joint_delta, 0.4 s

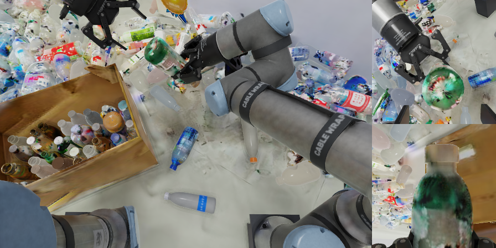R joints -59 -100 -117 -18 128 138, 488 20 428, 7 76 -65, -100 9 1, 58. L joints -77 -91 -90 -103 52 -206, 501 116 549, -6 -64 -76, -70 57 -43, 87. Camera 87 -17 961, 38 1 -93, 1 -100 0

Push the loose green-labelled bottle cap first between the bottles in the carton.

R500497512498503501460 L500500500500499501501
